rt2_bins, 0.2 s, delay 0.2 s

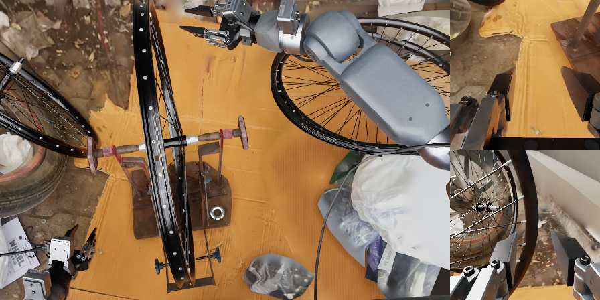R 674 127 471, 37 90 -23, 92 -33 22, 35. L 321 407 158, 78 -15 -60, -19 -98 0, 44. Camera 109 83 1187, 36 -2 -93, -6 -100 0

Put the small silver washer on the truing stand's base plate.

0 128 128 128 128 128 128 166 130 146 118 128 129 134 181
